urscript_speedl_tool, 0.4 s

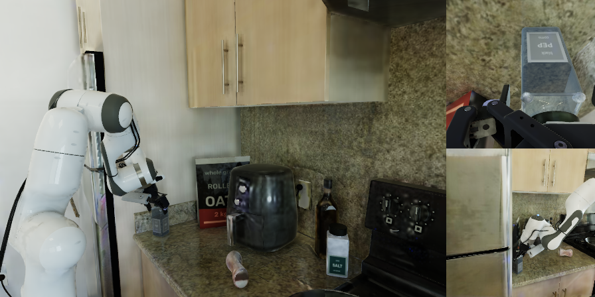R -311 457 1247, 18 91 37, -89 -1 46, 89. Camera 568, 0 13 99, 100 2 0

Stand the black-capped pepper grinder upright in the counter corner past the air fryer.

speedl(in_tool([-0.001, 0.000, 0.000, 0.00, 0.00, 0.00]), a=5)
rq_move(0)
